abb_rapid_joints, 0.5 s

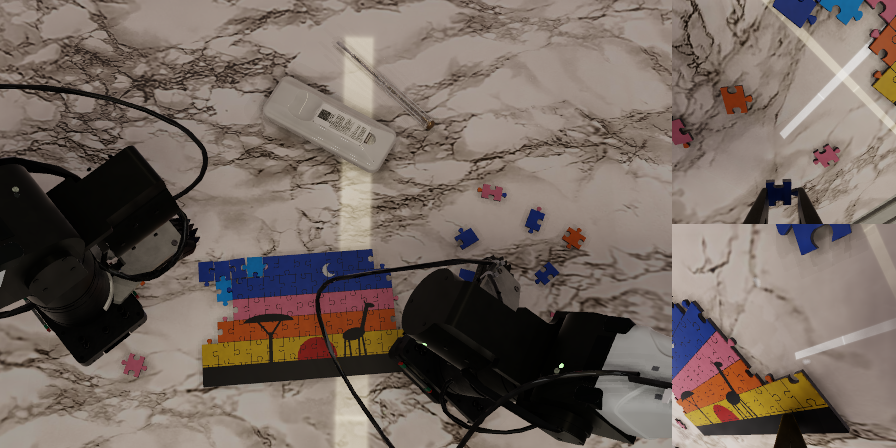R joints 65 95 42 -8 -1 100, 153 -83 17, 20 44 -88, -54 -70 -47, 0. L joints -49 94 59 -56 2 0, 174 195 52, -3 -1 -100, -75 -66 3, 18. Camera -2 -4 859, 32 -1 -95, 2 -100 2
T_ROB_R: MoveAbsJ [64.5,94.6,41.7,-8.4,-1.5,100.1], vmax, fine, tool0;
T_ROB_R: g_MoveTo 0.0;
T_ROB_L: MoveAbsJ [-49.1,94.3,59.1,-56.1,2.2,0.2], vmax, fine, tool0;
T_ROB_L: g_MoveTo 18.3;

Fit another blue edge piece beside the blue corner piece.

T_ROB_R: MoveAbsJ [64.2,95.0,41.8,-10.3,0.0,100.6], vmax, fine, tool0;
T_ROB_L: MoveAbsJ [-52.6,106.9,76.4,-59.2,2.5,-32.0], vmax, fine, tool0;
T_ROB_L: g_MoveTo 15.9;
